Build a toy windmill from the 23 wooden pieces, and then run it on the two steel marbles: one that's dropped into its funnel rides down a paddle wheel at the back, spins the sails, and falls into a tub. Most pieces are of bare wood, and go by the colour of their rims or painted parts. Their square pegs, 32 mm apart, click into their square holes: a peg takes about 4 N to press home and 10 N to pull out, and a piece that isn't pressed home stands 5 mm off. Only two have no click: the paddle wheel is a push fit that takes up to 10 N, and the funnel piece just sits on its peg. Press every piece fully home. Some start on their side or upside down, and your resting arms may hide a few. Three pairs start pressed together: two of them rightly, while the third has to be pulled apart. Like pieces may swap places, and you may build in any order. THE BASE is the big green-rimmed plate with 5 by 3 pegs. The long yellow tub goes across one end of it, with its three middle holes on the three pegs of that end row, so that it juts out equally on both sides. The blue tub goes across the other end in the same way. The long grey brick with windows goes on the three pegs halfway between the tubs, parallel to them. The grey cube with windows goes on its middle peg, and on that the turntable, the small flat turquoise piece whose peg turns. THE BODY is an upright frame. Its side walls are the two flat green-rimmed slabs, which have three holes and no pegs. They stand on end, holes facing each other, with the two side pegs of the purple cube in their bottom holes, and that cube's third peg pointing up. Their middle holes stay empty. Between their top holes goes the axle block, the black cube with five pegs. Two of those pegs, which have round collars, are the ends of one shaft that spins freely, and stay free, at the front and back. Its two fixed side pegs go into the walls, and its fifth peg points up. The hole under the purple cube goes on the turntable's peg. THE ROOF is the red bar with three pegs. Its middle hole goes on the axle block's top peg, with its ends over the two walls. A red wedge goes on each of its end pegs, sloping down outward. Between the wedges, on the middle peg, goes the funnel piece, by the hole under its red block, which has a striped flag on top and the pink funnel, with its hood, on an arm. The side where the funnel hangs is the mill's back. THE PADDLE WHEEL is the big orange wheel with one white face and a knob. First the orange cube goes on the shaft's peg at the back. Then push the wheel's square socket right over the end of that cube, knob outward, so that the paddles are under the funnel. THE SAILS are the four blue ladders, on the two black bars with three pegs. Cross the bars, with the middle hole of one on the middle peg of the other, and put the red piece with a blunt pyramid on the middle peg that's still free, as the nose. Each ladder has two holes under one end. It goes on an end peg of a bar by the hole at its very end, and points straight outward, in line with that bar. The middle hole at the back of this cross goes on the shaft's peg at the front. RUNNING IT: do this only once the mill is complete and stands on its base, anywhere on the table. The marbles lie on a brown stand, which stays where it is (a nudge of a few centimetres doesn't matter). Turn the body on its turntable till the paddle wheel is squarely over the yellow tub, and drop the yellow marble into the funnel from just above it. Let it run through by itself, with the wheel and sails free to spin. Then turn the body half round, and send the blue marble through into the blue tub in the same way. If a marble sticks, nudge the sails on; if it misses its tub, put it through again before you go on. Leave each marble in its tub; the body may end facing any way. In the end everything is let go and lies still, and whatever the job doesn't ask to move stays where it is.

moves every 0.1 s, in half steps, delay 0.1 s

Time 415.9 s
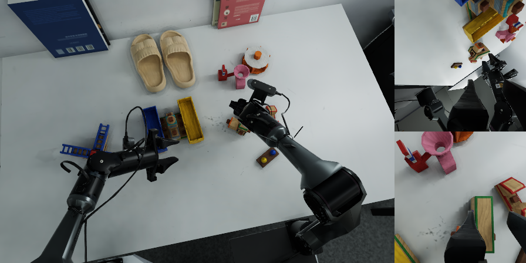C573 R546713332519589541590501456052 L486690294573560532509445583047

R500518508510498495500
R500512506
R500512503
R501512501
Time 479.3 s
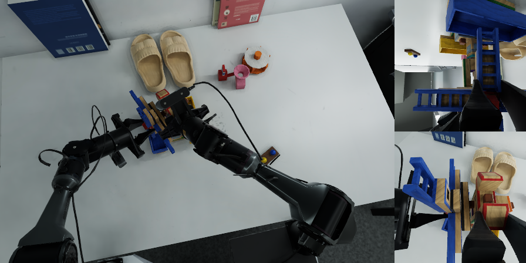C573 R483679317461572557584503554031 L466696315569551551443495582031

R472494480500492506490 L527492503501506496490
R471494478500492506490 L526490502501506496490
R478496482502492504490 L520494502501506496490
R483496486503494503490 L517496502
R485498489503494500490 L511496502500504497490
R490500493 L509498503
R494500495501496499490 L506500503500502500490
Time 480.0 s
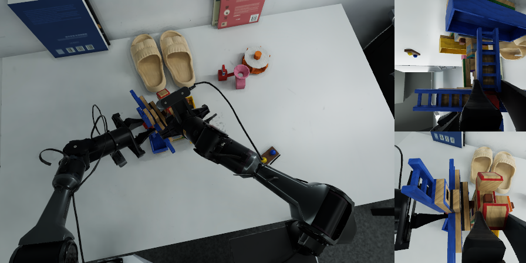C573 R483679318461572557585503553031 L466696315569551551443495582031

R497502497 L502500504
L502500504
R497502497 L502500504
R497502497 L502500504
R497502497 L503500503
R497502497
R497502497
hold
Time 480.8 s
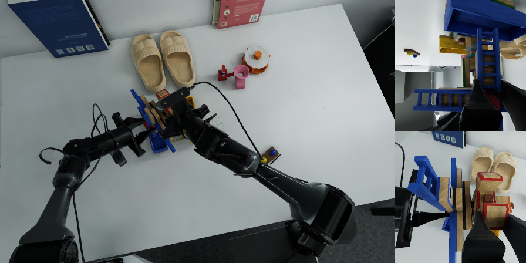C573 R483679317461572557584503554031 L466696315569551551443495582031

hold
hold
L499500501500504500490
L499500504501510501490
R487498491500498503490 L509496503501510499490
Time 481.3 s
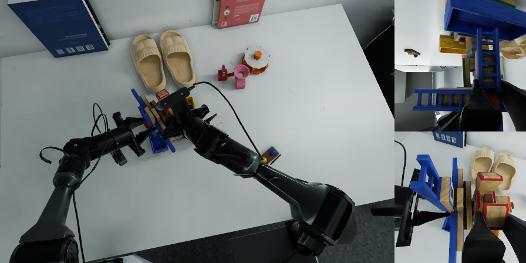C573 R483679317460572557584503555031 L466696316570551550445495583031

R478494482500496506490 L518492501500508497490
R471492478499494507490 L524490498501506496490
R472494480500494506490 L523490496501504496490
R474492481500494506490 L520490496
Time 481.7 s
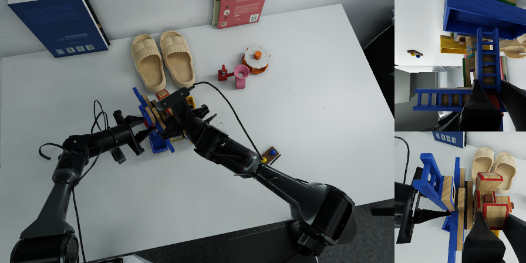C573 R483679317460572557584502555031 L467696316571551548447494585031

R474492481500494506490 L520492496
R474494481500494506490 L520492496
R474492481500494506490 L520490496
R474492481500496506490 L520490496
R477492484500496506490 L520492496
R480492487499496507490 L515492498
R480494487500496506490 L514492497
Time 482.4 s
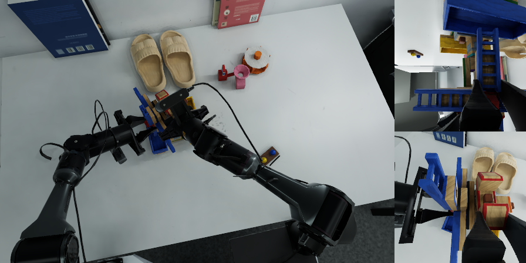C573 R483679317461572557584502555031 L467696316571551548447494585031

R486496492 L508494497
R490496496500498503490 L504496498501502499490
R496498499500498500490 L501498499500500500490
R499500501500500500490 L497498500
R504500504501500499490 L492500500500498500490
R507502507501502499490 L489502500
R507502507 L489502500
R507500507 L490500499
R506502505 L490502499
R506502505 L489502500
R506502505 L490502499
R506502505 L492502500
R506502505 L492500500
R506502505 L492500500
R506502505 L492502500
R506502505 L493500502
R506502505 L496500502
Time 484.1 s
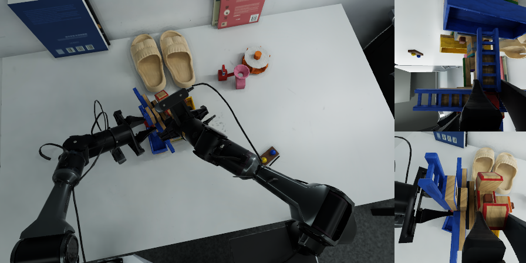C573 R482679317460572557583502555031 L467696316572551548447495585031

R506500505
R506500505
R503500503
R499498499499500501490
R499498499499500501518
R500498500500500500518
R501500501500500500511
R507502504
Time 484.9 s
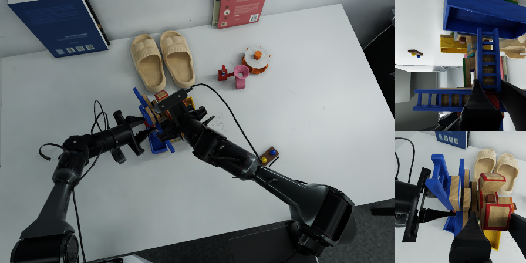C573 R481679316459571557583503556047 L467696316572551548447495585031

R510502504
R510502504
R522464485
R531424466
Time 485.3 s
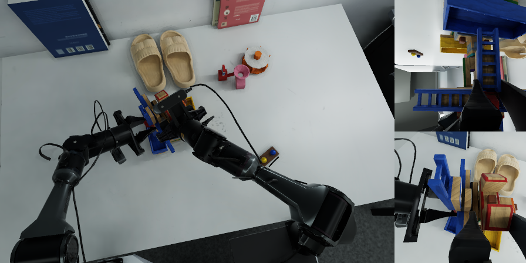C573 R481679316459571557583503556047 L467696316572551548447495585031

R527432471
R514454483
R505484494
R504498498
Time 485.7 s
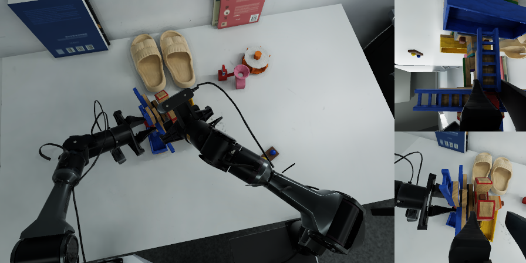C573 R485669312459571558583503555047 L467696316572551548447495585031

hold
hold
R503496500
hold
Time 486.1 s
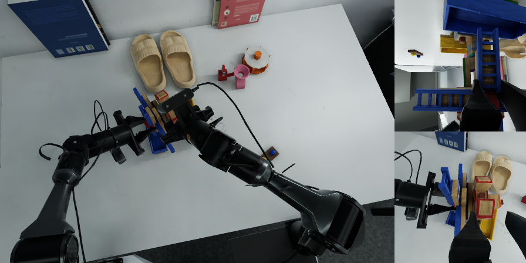C573 R485670312460571557583503555047 L467696316572551548447495585031

hold
hold
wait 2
R501486528503508506500
R503474555506514508500
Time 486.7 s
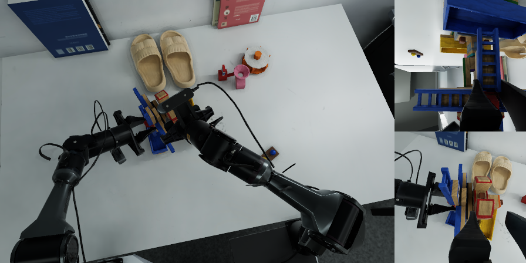C573 R485669312460571557583503555047 L467696316572551548447495585031

R504470569506518511500
R517490581506524508500
R527506588503526506500
R531516589503528503500
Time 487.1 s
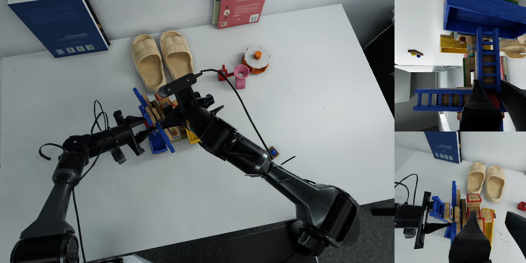C573 R485663320459567562587506550047 L467696316572551548447495585031

R536518591503528503500
R540520589503528503500
R541522588503526503500
R545524586501526501500
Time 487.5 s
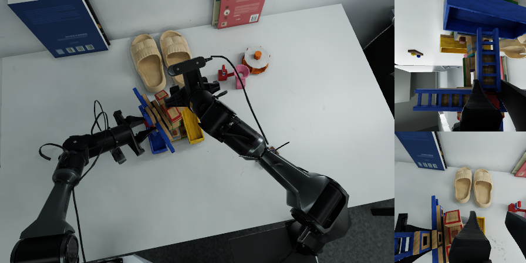C573 R491666335469566569593508535047 L467696316572551548447495585031

R548528583501526501500
R550528582501524501500
R554530577503524500500
R556532577503524500500
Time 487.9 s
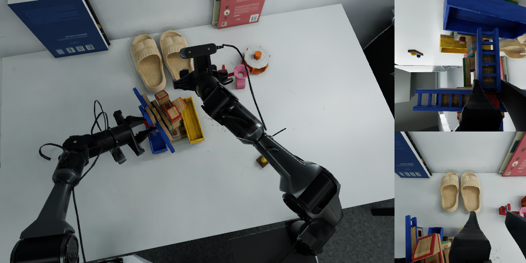C573 R498670348478565572597509522047 L467696316572551548447495585031

R556532574503524500500
R559534572503524500500
R560534570503524500500
R560534567503522500500
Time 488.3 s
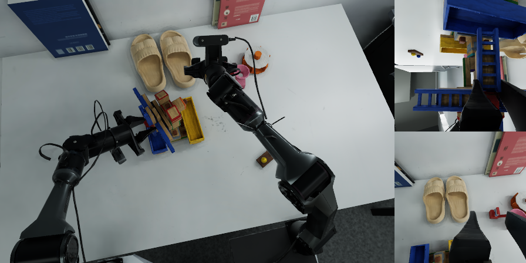C573 R508675358488566574599508509047 L467696316572551548447495585031

R565536566503522500500
R567538563503522500500
R567538560503522500500
R567540557501522499500
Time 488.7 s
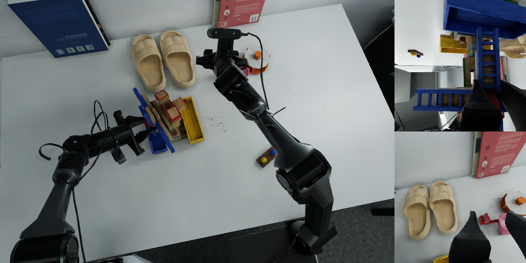C573 R518681367497566575600508496047 L467696316572551548447495585031

R570542554501522499500
R571542553500520500500
R574544550500520500500
R574546547501520499500
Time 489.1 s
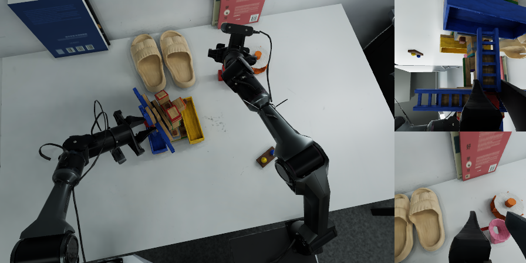C573 R529687375506567574599508485047 L467696316572551548447495585031

R572546543500520497500
R574550538500520497500
R573552536498520496500
R570550533497518497500
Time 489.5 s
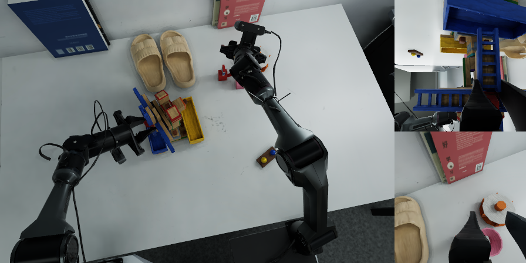C573 R539694380514567573597507475047 L467696316572551548447495585031

R553538525500512497500
R543534515499510499500
R536534511497508497500
R533538509496506496500
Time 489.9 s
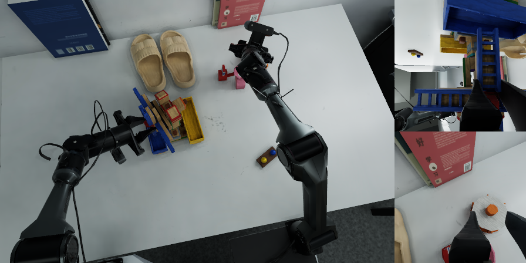C573 R548700384521568570594505467047 L467696316572551548447495585031

R531540507496506496500
R527534506497506497500
R526532505497506497500
R524530503497504497500
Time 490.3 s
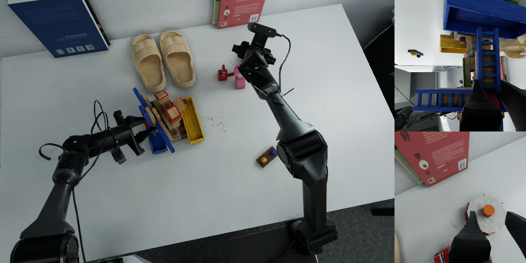C573 R551703384523569568593504464047 L467696316572551548447495585031

R524532503497504497500
R523532505496504496500
R521530504498504496500
R519524504
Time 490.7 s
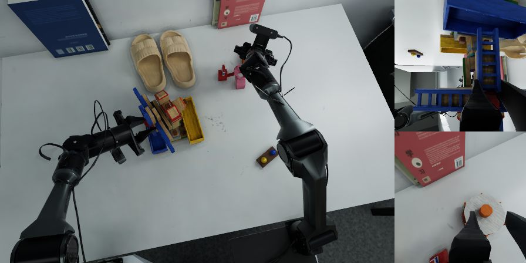C573 R553706385524570567593503463047 L467696316572551548447495585031

R514518502
R513514504
R511516502
R511516502
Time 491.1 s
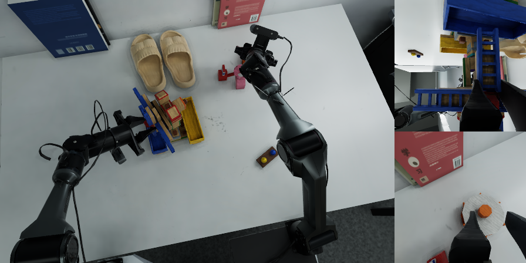C573 R554707385525570567592503462047 L467696316572551548447495585031

R511516502
R510514501
R506510500
R501504501
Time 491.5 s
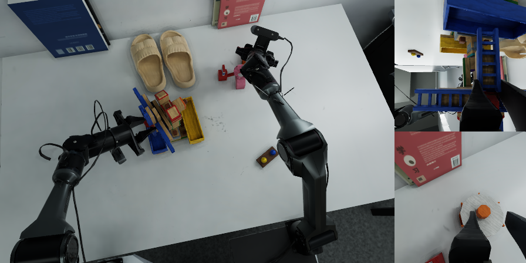C573 R555708385526570567592502462047 L467696316572551548447495585031

hold
hold
hold
hold
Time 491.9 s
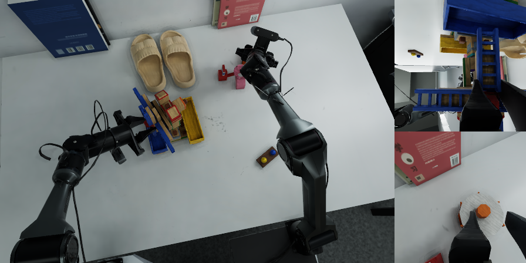C573 R555709385526570566592502461047 L467696316572551548447495585031

hold
hold
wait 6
R505520510
R509538519
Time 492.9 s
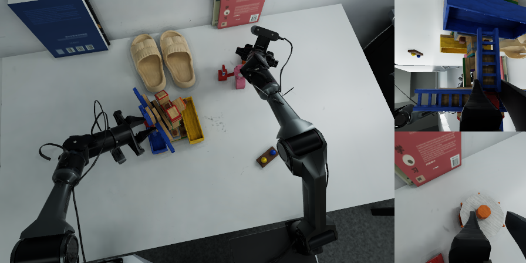C573 R555709385526570567592502461047 L467696316572551548447495585031

R509544522
R509542522
R506532520
R505524518
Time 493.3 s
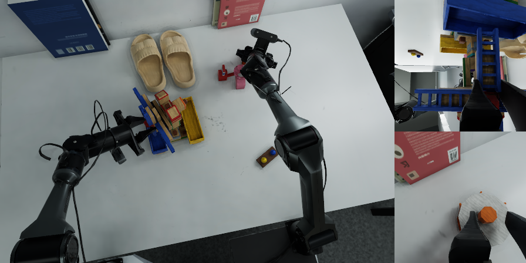C573 R557716388527571566592501461047 L467696316572551548447495585031

R503512511
R502504507
R500498506500500500463
R499496504500498500463
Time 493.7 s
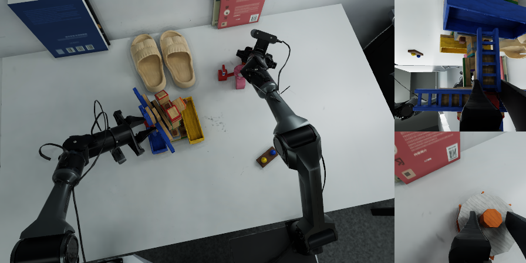C573 R558719390527570566592501461040 L467696316572551548447495585031

R500498500500500500478
R501502499500500500487
R500502497500500500487
R500502497500500500487
R500482497
R501464496
R501448496
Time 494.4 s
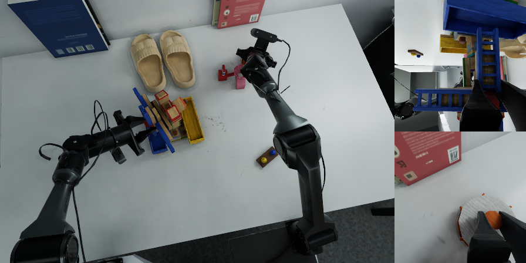C573 R558718390526570566592502462024 L467696316572551548447495585031

R503434497
R500440500
R500456503
R500472503
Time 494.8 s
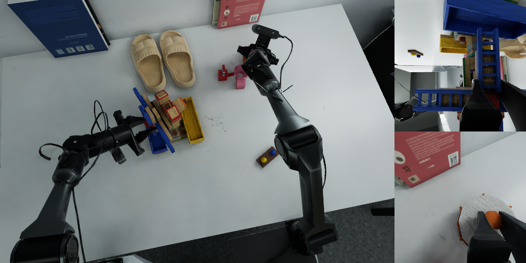C573 R558713390527571565592501462024 L467696316572551548447495585031

R499480501
R500480500
R500480503
R500482503
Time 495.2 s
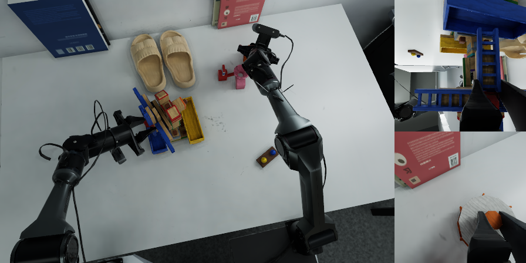C573 R558712390527571565592501462024 L467696316572551548447495585031

R500484503
R500492500
hold
hold
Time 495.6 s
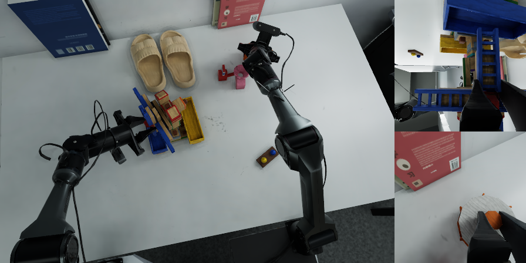C573 R558710390526570566592502462024 L467696316572551548447495585031

hold
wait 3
R492458512510500507490
R485414525520500513490
R475386518521500525490
